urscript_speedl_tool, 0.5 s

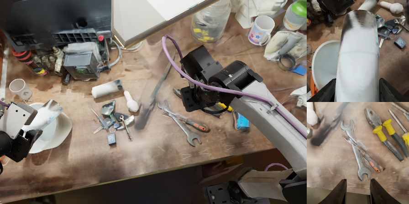R 117 628 319, -13 94 31, 95 3 32, 26. L -328 588 211, 20 76 62, 87 16 -47, 45. Camera 857, 0 90 45, 100 0 0

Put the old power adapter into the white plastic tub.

speedl(in_tool([-0.014, -0.130, 0.071, 0.02, -0.13, -0.08]), a=5) # right
rq_move(184) # right
speedl(in_tool([-0.065, -0.077, 0.063, 0.17, -0.61, -0.07]), a=5) # left
rq_move(255) # left
